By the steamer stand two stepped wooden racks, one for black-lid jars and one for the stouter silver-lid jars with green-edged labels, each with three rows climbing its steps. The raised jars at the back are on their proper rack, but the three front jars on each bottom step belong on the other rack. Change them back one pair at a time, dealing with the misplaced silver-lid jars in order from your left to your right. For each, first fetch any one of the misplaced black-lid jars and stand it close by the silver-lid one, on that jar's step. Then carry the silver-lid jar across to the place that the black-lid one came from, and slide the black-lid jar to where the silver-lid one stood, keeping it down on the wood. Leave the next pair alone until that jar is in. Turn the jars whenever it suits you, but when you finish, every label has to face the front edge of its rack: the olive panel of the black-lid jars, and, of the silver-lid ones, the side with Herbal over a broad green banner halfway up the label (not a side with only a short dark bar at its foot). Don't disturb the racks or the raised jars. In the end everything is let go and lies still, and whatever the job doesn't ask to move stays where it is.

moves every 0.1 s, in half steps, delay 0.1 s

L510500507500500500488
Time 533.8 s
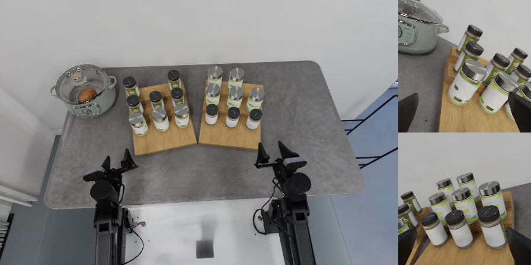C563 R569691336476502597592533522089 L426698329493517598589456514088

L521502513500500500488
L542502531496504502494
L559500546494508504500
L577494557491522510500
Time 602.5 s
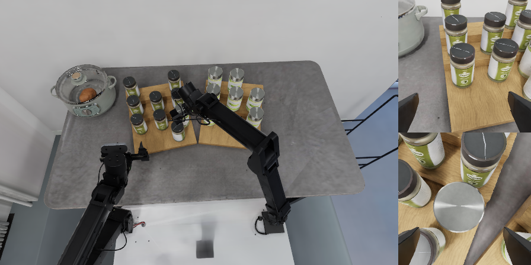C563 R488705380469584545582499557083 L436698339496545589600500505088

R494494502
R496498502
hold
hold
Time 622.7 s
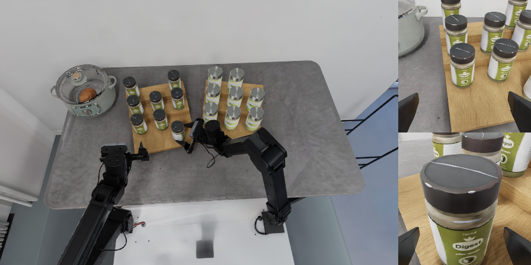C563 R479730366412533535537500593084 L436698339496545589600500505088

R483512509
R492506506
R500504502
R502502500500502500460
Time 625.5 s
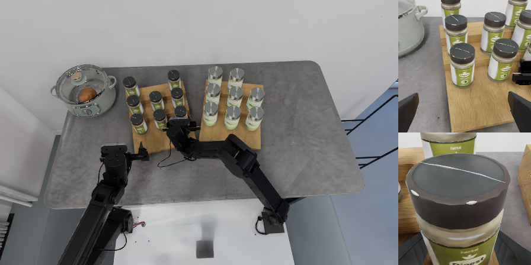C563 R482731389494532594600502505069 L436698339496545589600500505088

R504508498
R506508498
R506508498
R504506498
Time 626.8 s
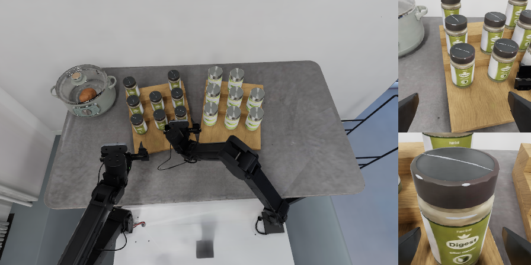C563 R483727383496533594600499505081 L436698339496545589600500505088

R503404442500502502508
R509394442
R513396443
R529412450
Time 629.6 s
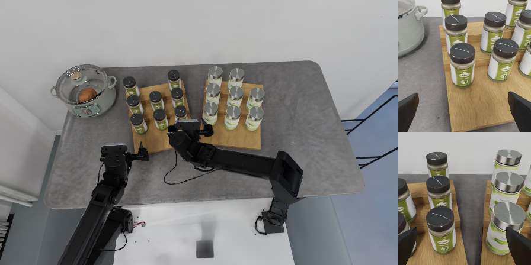C563 R495693363496533594600500504088 L436698339496545589600500505088

done
